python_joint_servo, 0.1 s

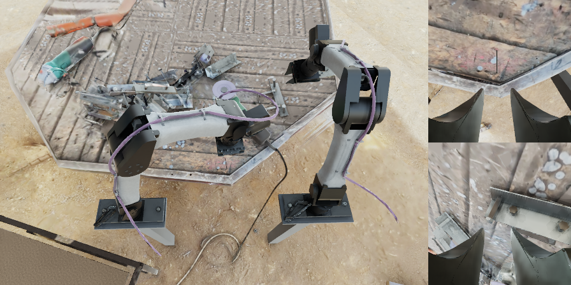R joints -2 115 90 -40 -4 83, 475 -272 95, 41 6 -91, -91 -9 -41, 31. L joints -66 108 85 -62 -19 -71, 168 -18 92, 33 6 -94, 11 -99 -3, 31. Camera -198 24 862, 46 0 -89, -3 -100 -2
right.servo_j([-0.038, 2.008, 1.564, -0.706, -0.073, 1.442])
right.gripper.move(0.031)
left.servo_j([-1.149, 1.891, 1.478, -1.078, -0.332, -1.239])
left.gripper.move(0.031)

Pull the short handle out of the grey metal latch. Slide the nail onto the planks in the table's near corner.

left.servo_j([-1.155, 1.878, 1.486, -1.079, -0.334, -1.238])
